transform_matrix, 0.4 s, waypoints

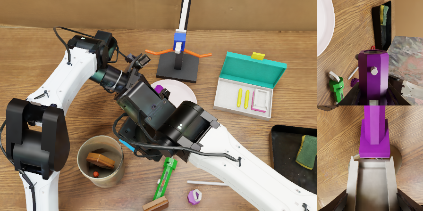R 238 50 236, 25 41 -88, -44 -76 -48, 45. L 372 6 177, -23 -86 -45, -16 -42 89, 24. Camera -2 -2 867, 46 -1 -89, 1 -100 1
right matrix: 0.860 -0.445 0.249 0.238 -0.510 -0.756 0.411 0.050 0.005 -0.480 -0.877 0.236; gripper: 0.045
left matrix: 0.959 -0.163 -0.232 0.372 -0.280 -0.421 -0.863 0.006 0.043 0.892 -0.449 0.177; gripper: 0.024

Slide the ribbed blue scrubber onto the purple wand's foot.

right matrix: 0.857 -0.451 0.249 0.238 -0.515 -0.760 0.397 0.051 0.010 -0.469 -0.883 0.232; gripper: 0.000
left matrix: 0.959 -0.159 -0.235 0.372 -0.281 -0.419 -0.863 0.006 0.038 0.894 -0.447 0.177; gripper: 0.000
